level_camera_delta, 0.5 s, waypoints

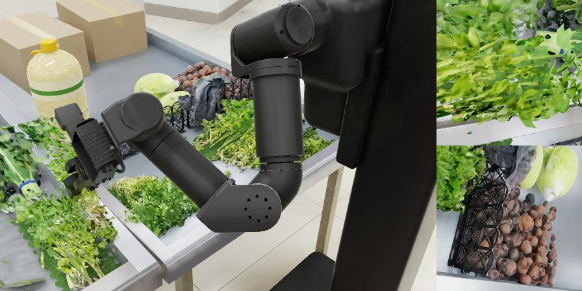R 265 599 1413, -68 61 42, 53 1 85, 108. L -308 645 769, -37 81 46, 78 1 62, 20. Camera 846, 0 56 83, 100 0 0

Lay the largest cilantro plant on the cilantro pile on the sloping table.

L471569461501493499496
